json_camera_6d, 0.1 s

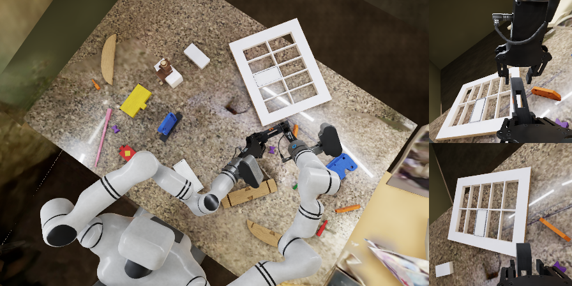R 235 -41 1004, -7 -41 91, 44 80 40, 40. L 167 -18 1036, 58 -59 57, 44 81 39, 26. Camera 1163, 1 -11 -99
{"right": {"position": [0.235, -0.041, 1.004], "rotation": [0.893, -0.432, -0.124, 0.444, 0.804, 0.395], "gripper": 0.040}, "left": {"position": [0.167, -0.018, 1.036], "rotation": [0.689, -0.026, -0.725, 0.441, 0.809, 0.390], "gripper": 0.026}}

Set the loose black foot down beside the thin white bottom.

{"right": {"position": [0.233, -0.043, 1.010], "rotation": [0.894, -0.432, -0.123, 0.443, 0.805, 0.395], "gripper": 0.039}, "left": {"position": [0.167, -0.018, 1.036], "rotation": [0.689, -0.024, -0.724, 0.440, 0.808, 0.391], "gripper": 0.000}}
